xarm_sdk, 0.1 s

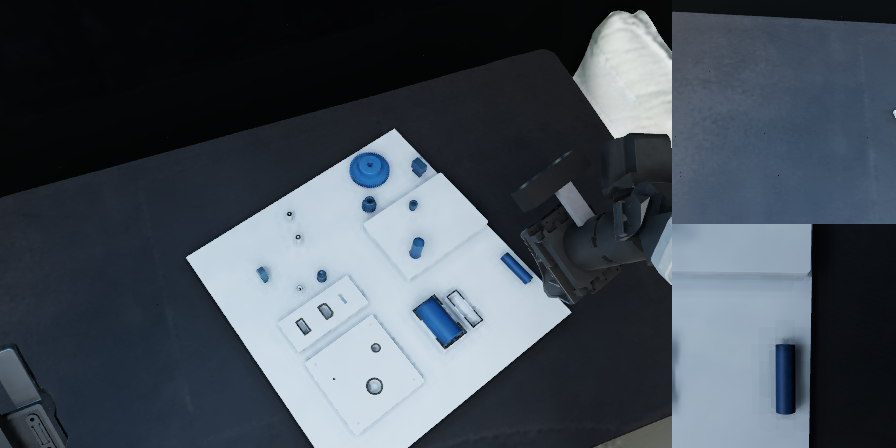R 289 -366 71, 32 10 -94, 28 -96 -1, 32. L 330 250 208, 72 0 -69, 1 -100 2, 74. Camera 148 7 755, 42 -18 -89, -37 -93 1
right.set_servo_cartesian([288.7, -365.8, 71.2, -179.7, -19.8, 15.9])
right.set_gripper_position(368)
left.set_servo_cartesian([330.3, 250.3, 207.8, 178.7, -46.4, 1.6])
left.set_gripper_position(848)

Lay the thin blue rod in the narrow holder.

right.set_servo_cartesian([290.7, -365.5, 71.0, -180.0, -19.9, 16.0])
right.set_gripper_position(367)
left.set_servo_cartesian([330.2, 250.3, 207.7, 178.7, -46.3, 1.6])
